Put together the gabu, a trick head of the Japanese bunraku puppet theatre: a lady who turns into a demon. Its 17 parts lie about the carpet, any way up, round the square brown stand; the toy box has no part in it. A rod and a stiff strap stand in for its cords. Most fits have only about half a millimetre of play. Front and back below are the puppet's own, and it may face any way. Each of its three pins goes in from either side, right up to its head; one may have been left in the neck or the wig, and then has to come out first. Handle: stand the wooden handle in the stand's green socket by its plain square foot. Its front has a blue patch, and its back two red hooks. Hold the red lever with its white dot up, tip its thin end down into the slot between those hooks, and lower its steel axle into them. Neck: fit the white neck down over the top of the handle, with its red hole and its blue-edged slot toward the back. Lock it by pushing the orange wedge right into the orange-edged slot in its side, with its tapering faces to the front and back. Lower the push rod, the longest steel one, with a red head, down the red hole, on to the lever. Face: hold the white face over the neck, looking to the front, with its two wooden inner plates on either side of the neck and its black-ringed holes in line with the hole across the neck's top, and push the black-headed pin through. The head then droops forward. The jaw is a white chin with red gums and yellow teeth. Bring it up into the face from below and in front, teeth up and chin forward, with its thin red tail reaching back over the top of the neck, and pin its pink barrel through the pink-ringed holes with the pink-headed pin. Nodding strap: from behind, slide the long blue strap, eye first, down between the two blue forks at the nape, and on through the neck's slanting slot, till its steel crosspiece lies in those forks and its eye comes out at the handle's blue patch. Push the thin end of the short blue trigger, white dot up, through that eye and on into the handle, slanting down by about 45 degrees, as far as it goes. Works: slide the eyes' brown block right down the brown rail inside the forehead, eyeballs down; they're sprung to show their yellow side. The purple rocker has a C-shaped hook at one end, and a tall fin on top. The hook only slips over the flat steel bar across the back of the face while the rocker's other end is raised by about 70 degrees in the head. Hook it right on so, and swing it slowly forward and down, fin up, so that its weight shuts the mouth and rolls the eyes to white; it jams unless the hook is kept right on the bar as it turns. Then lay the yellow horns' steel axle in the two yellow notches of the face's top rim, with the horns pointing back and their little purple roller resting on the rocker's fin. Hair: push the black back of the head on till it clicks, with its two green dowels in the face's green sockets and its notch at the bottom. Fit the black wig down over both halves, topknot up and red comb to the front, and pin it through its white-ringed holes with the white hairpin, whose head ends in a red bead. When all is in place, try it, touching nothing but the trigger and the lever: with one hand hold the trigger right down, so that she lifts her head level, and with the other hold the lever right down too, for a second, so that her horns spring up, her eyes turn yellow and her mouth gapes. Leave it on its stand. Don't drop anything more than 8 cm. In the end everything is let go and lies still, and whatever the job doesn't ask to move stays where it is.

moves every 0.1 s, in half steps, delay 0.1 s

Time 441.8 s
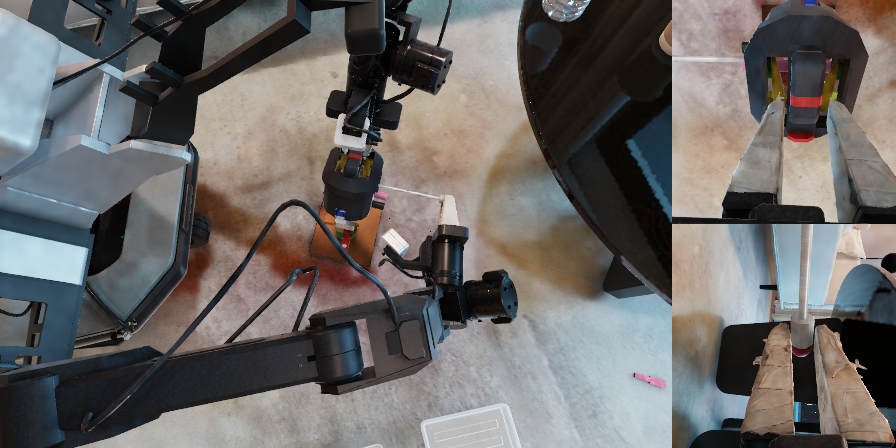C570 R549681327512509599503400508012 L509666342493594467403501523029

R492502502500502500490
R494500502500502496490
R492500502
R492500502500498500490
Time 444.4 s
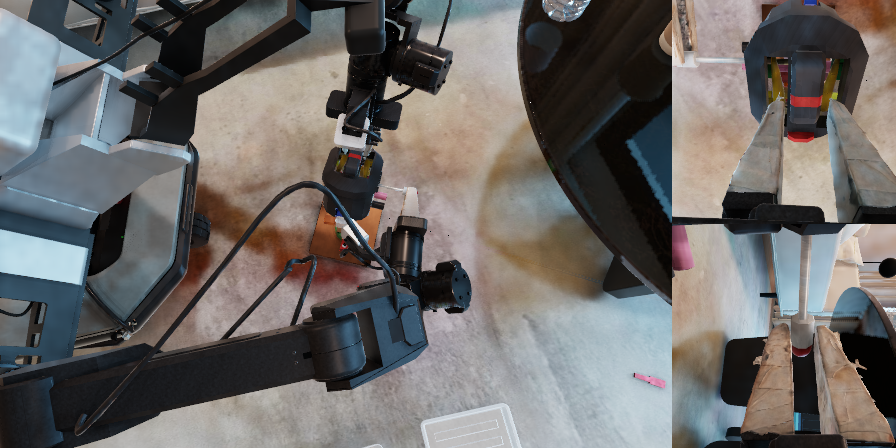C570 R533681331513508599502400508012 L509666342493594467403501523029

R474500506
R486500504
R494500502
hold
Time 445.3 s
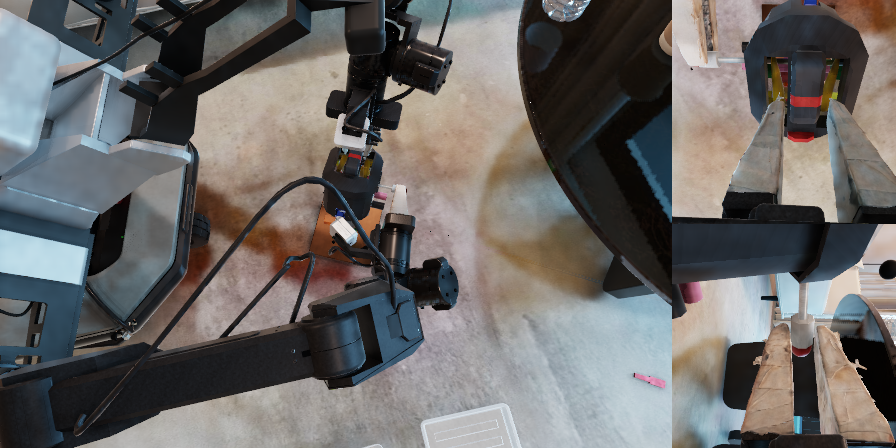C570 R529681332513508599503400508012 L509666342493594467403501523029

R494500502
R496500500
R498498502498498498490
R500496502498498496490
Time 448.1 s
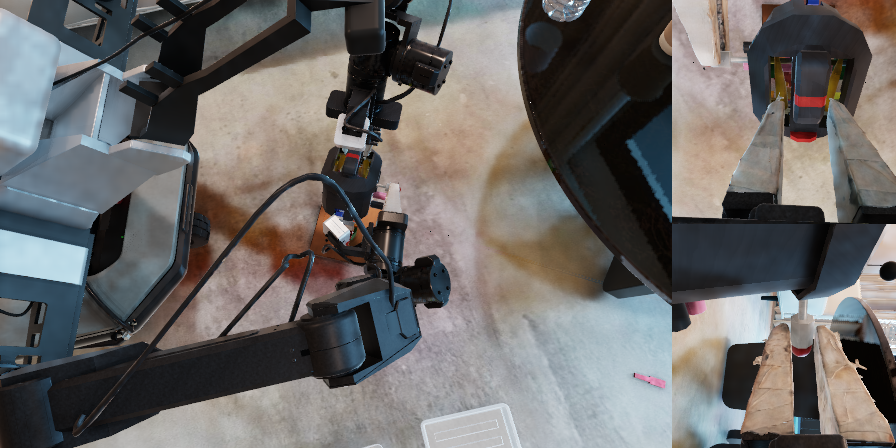C570 R527681333513509599502400509012 L509666342493594467403501523029

R494502502
R496502502
R496502502
R496500502
hold
R498502500500502500490
R498504500500506500490
R502500500500504496490
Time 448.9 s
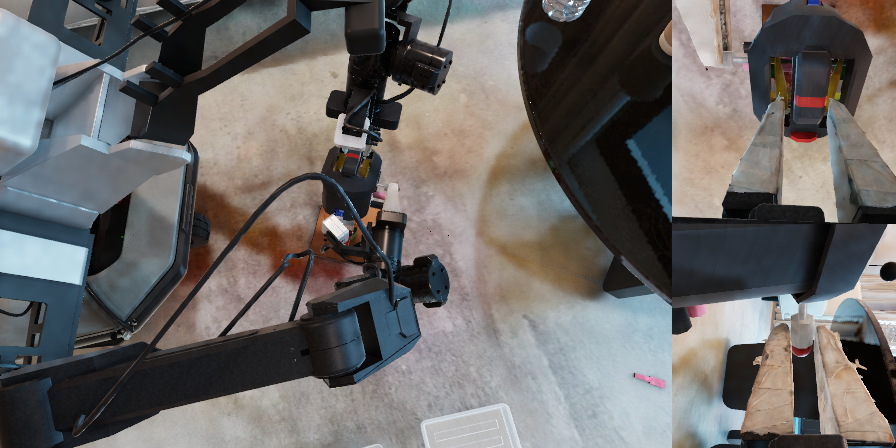C570 R526681333515509599502400509012 L509666342493594467403501523029

R502494502500500494490
R502494502500498496490
R502496502500496498490
R502502498
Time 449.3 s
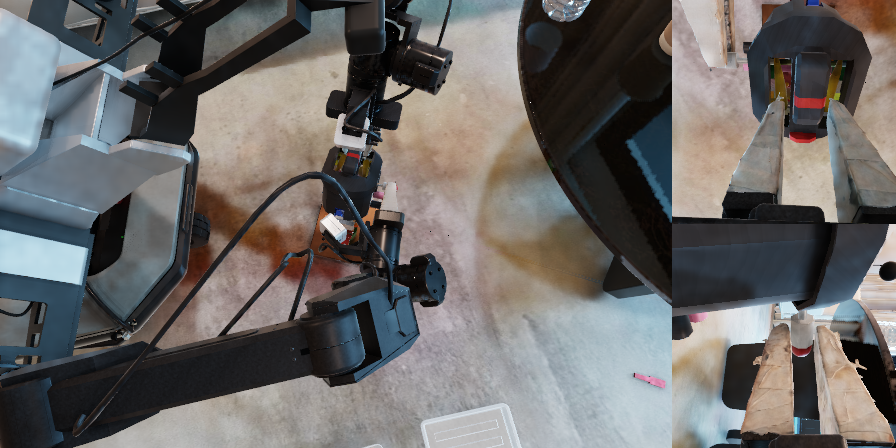C570 R525681333513509599502400509012 L509666342493594467403501523029

R504506496500500502490
R502506496500502504490
R500504496500504502490
R500504496
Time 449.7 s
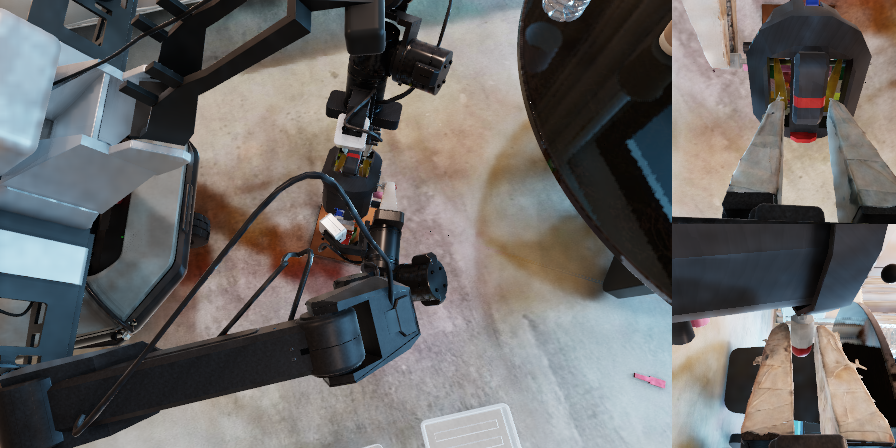C570 R525681333513509599503400509012 L509666342493594467403501523029

R500502496500506498490
R502500498498506496490
R502498498498502494490
R504496498
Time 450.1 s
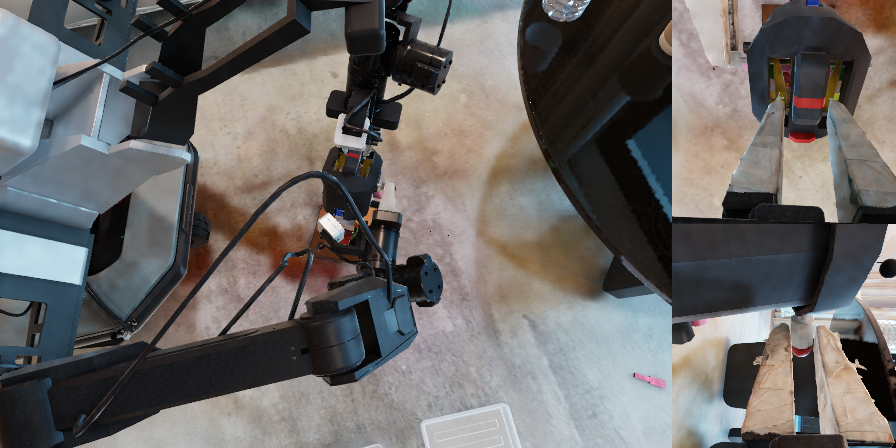C570 R525681333515509598502400509012 L509666342493594467403501523029

R502498498500498498490
hold
R506500498
R506500498
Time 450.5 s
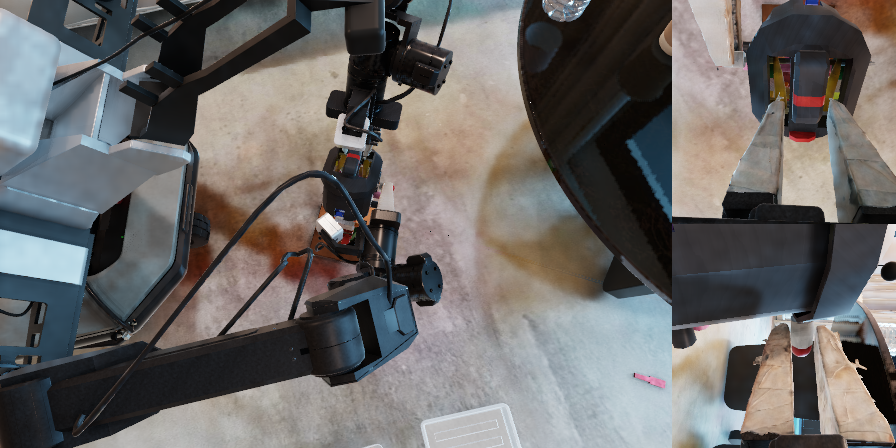C570 R524681333514510599503400509012 L509666342493594467403501523029

R506500498
R506500496
R506500496
R504498498
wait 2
R498504500500502502490
R496506500500504504490
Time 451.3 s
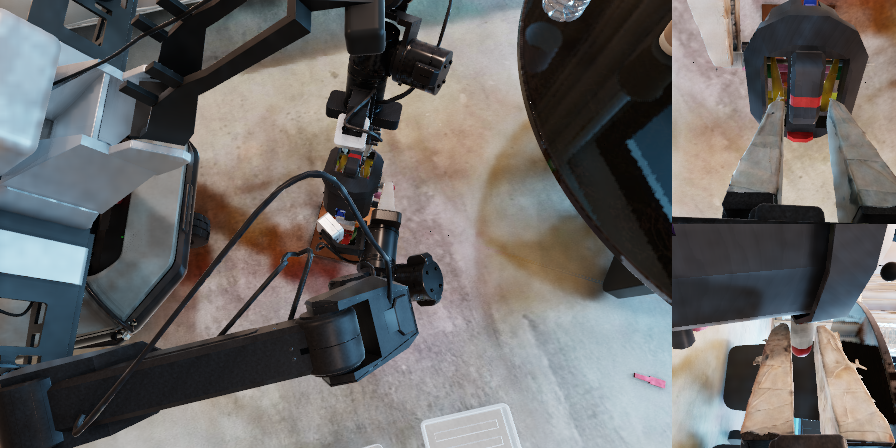C570 R524681333514509599501400509012 L509666342493594467403501523029

R494502500
R494500500498500500490
R494500502
R492500502500498502490
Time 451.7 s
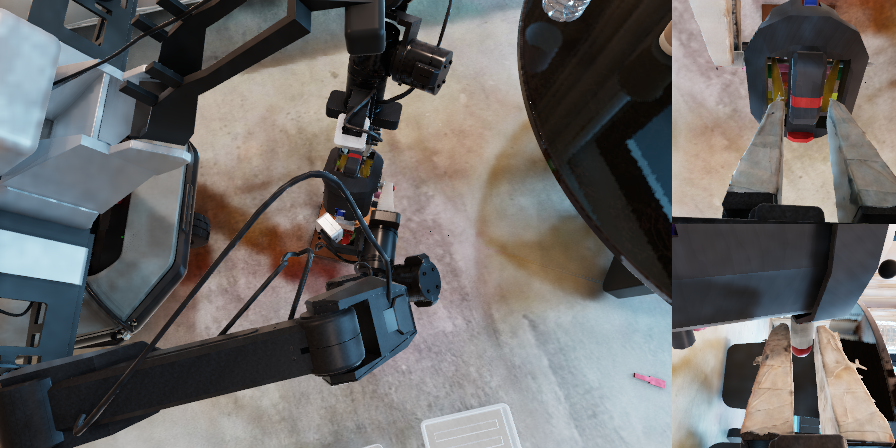C570 R524681333515509599501400509012 L509666342493594467403501523029

R490502504
R490506504500500504490
R490506502
R492502502
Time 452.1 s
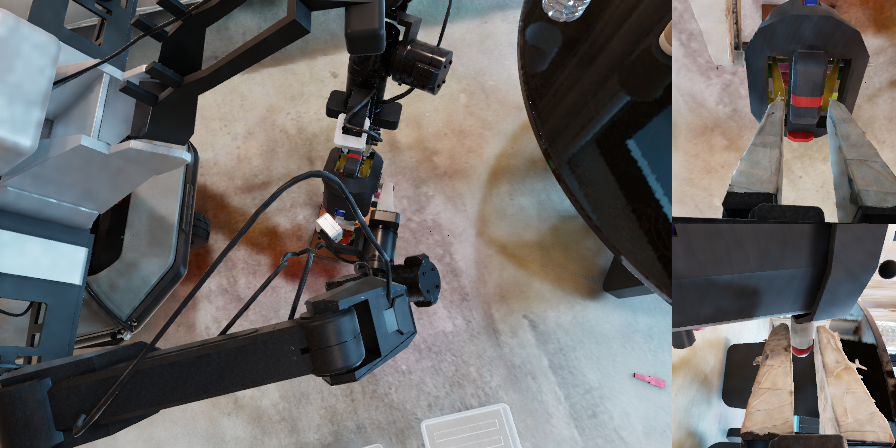C570 R524681333515509598501400509012 L509666342493594467403501523029

R494502504
R494502504
R492502504
R494502504
R494502502
R496502502
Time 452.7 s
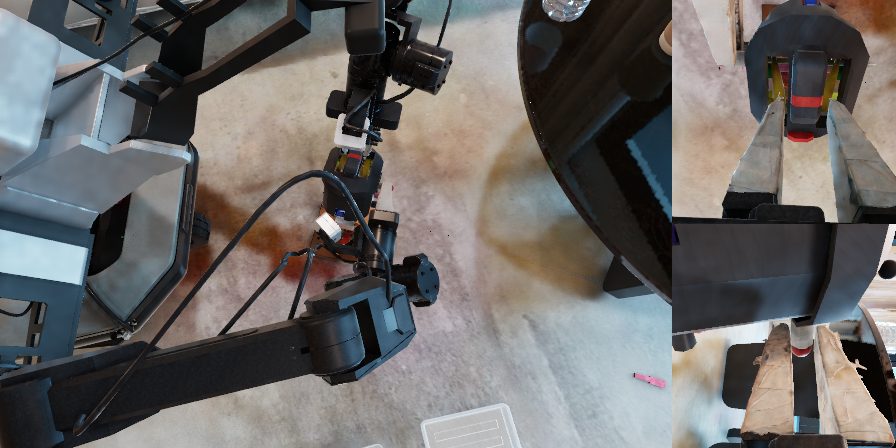C570 R523681333515509599501400508012 L509666342493594467403501523029

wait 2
R502498500500500498490
R506494496502500496490
R506494498502500496514
R506498498500500496508
R504498496
R504498496
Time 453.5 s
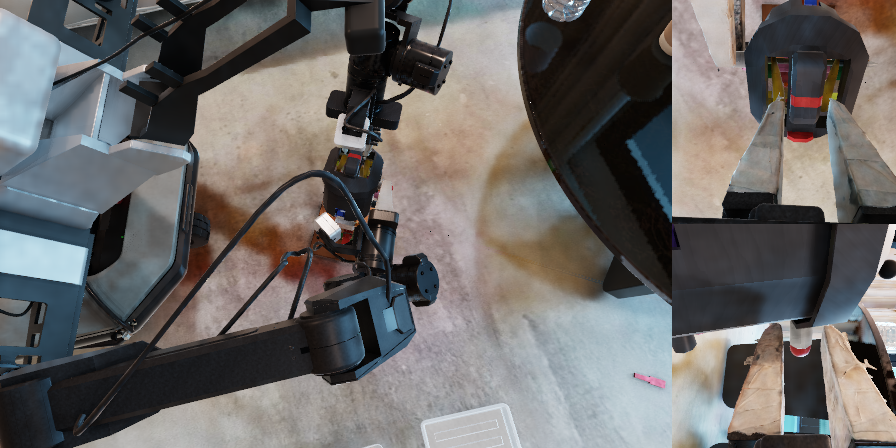C570 R523681333515509599501400508020 L509666342493594467403501523029

R504498496
R504498498
R500498482500500500500
R494498466
R493500452
R495498450
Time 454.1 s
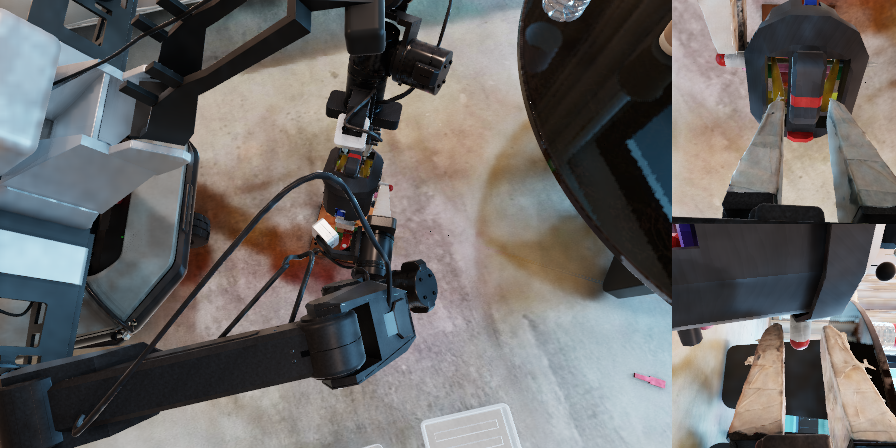C570 R522681329514508599501400508020 L509666342493594467403501523029

R500498468
R502500486
hold
hold
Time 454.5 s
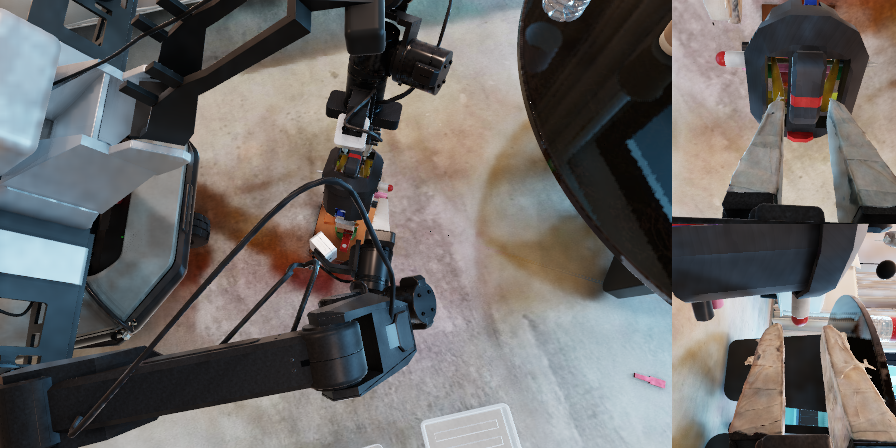C570 R522680325514508599501400508020 L509666342493594467403501523029

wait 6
R502510500498498502500
R502518498496496502500
R514534500494494506487
R524546504494492510487
R536560512492492512495
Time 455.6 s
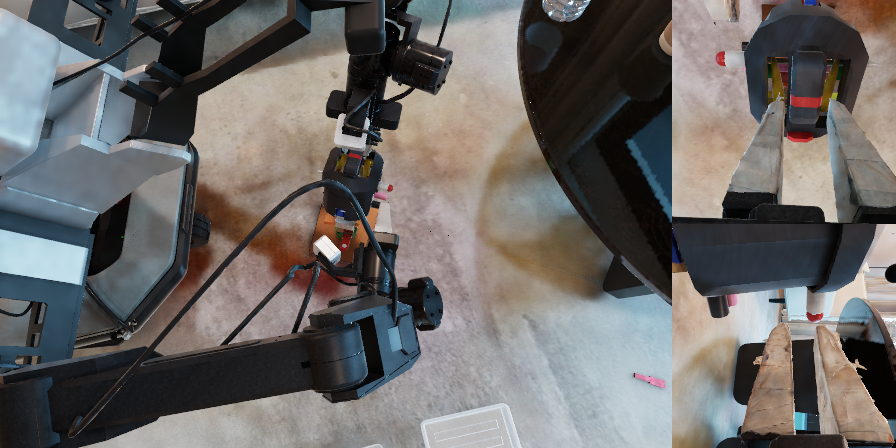C570 R524685325510512599506401512005 L509666342493594467403501523029

R544566520490492512500
R538556528492492510500
R530542532494494508500
R510528536496496504500
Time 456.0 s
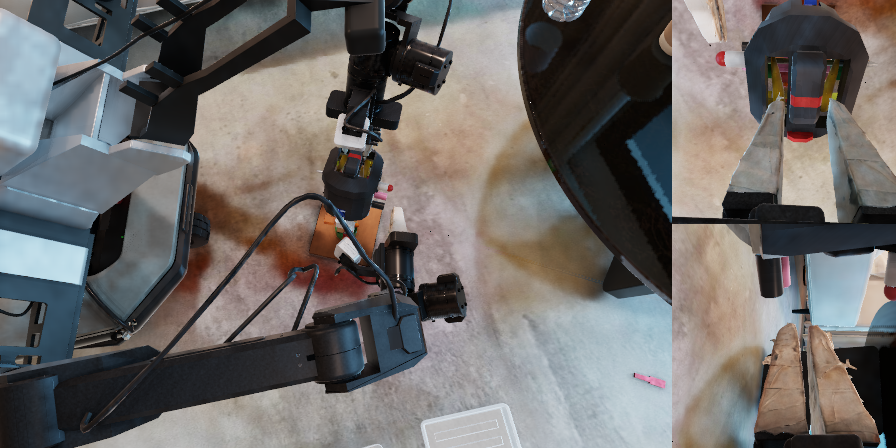C570 R531696328503518598513402518004 L509666342493594467403501523029

R492514540
R480506534
R480504526500498502500
R486504518
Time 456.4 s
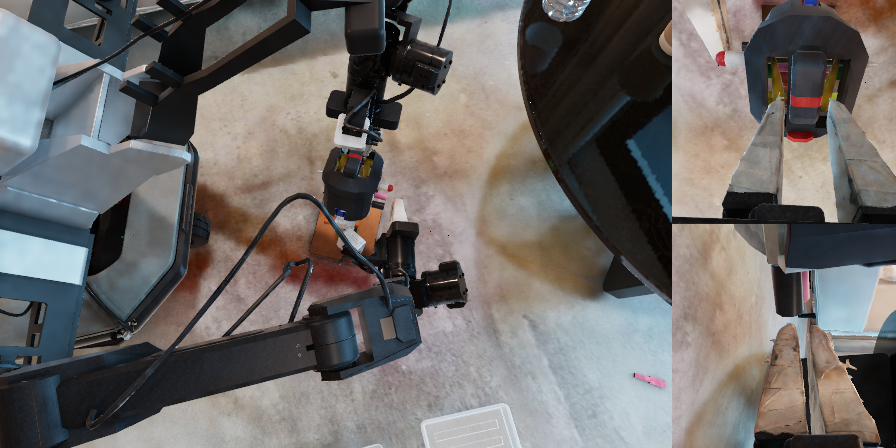C570 R530698334502519598513403518004 L509666342493594467403501523029

R488504514
R492504510
R492504508
R494504506
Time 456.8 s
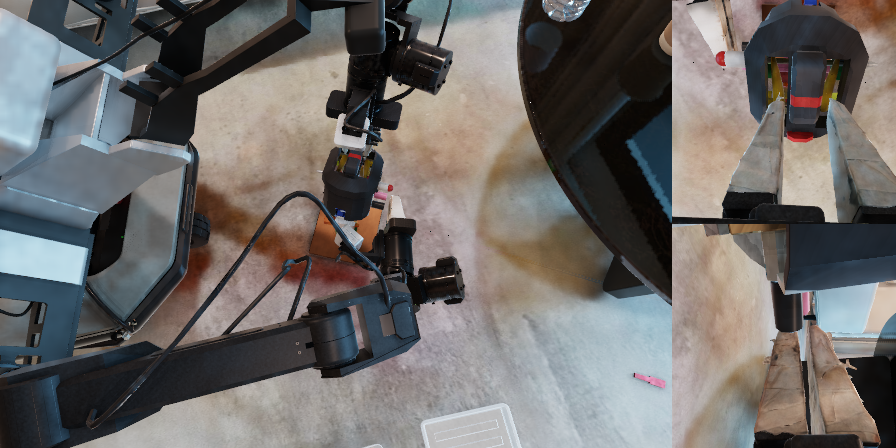C570 R529698334502519598513403518004 L509666342493594467403501523029

R496504506
R494502506
R494502506
R496500506
R498500504
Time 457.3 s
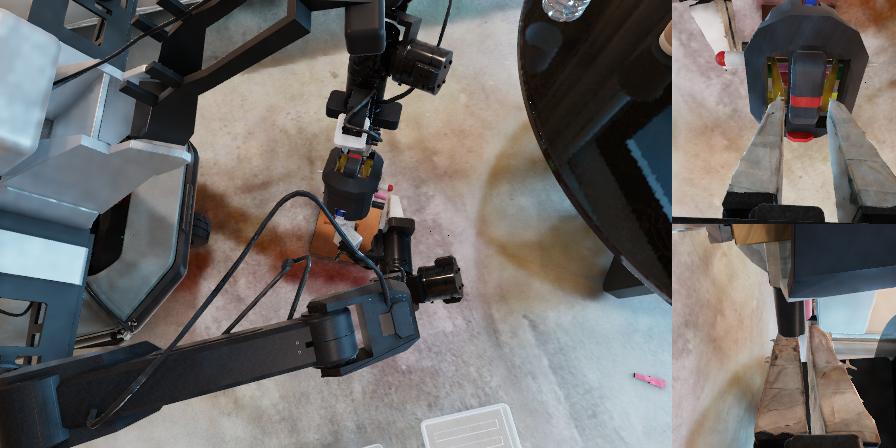C570 R528698335502519598513403518004 L509666342493594467403501523029

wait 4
R498500500
R498498500500502502500
R496498502
R494498502
